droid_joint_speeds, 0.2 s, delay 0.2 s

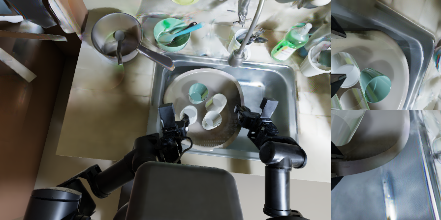R joints 12 -21 -7 -110 -35 53 3, 440 -285 64, 69 24 -68, 8 -96 -26, 21. L joints 3 16 -46 -125 65 25 78, 339 -6 155, 67 -6 -74, 19 -95 26, 56. Camera 138 31 985, 27 2 -96, 12 -99 2

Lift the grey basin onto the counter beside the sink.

[-0.02, -0.06, -0.04, 0.07, -0.01, -0.01, 0.07, 1.00, 0.00, 0.00, 0.00, 0.00, 0.00, 0.00, 0.00, 0.48]
